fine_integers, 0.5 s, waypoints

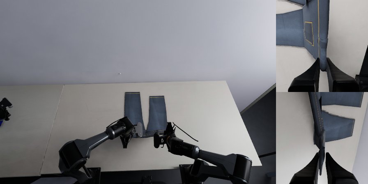R 207 -166 145, 56 0 -83, 83 0 56, 12. L 199 80 150, 10 1 -99, -99 0 -10, 11. Camera -109 21 1079, 56 -2 -83, -3 -100 0
20671,-16622,14517,18882,18873,5780,1191,19940,8003,15019,-21667,21619,-1048,1149

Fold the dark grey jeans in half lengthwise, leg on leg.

16504,-17083,9538,18761,18814,5736,0,14779,8007,9474,-22266,22165,269,0
